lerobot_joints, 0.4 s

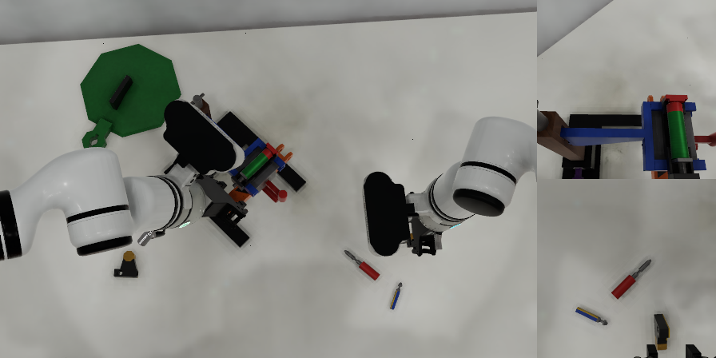R joints 65 68 -173 -91 85 45 -27, 305 -234 81, 4 1 -100, 100 -2 4, 30. L joints -68 -80 151 96 -67 -49 -34, 358 30 158, 24 -26 -94, -77 -64 -2, 32. Camera 111 -3 1038, 29 -3 -96, -9 -100 0
{"right_j1.pos": 64.9, "right_j2.pos": 68.4, "right_j3.pos": -173.5, "right_j4.pos": -90.8, "right_j5.pos": 85.0, "right_j6.pos": 44.6, "right_j7.pos": -27.1, "right_grip.pos": 48, "left_j1.pos": -68.5, "left_j2.pos": -80.1, "left_j3.pos": 151.4, "left_j4.pos": 96.4, "left_j5.pos": -67.5, "left_j6.pos": -49.5, "left_j7.pos": -33.8, "left_grip.pos": 51}

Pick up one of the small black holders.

{"right_j1.pos": 63.7, "right_j2.pos": 75.6, "right_j3.pos": -167.7, "right_j4.pos": -85.1, "right_j5.pos": 80.4, "right_j6.pos": 55.8, "right_j7.pos": -28.1, "right_grip.pos": 50, "left_j1.pos": -68.5, "left_j2.pos": -80.1, "left_j3.pos": 151.4, "left_j4.pos": 96.4, "left_j5.pos": -67.5, "left_j6.pos": -49.5, "left_j7.pos": -33.8, "left_grip.pos": 50}
